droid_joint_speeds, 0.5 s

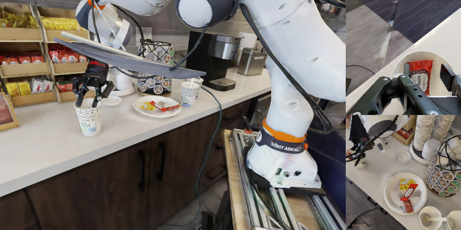R joints 24 50 -52 -90 76 78 36, 626 35 114, -11 78 -62, 99 13 0, 49. Camera 267 536 397, 12 -88 -47, -98 -18 9

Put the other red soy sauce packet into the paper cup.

[0.06, -0.15, -0.15, -0.05, -0.15, 0.00, -0.08, 0.45]
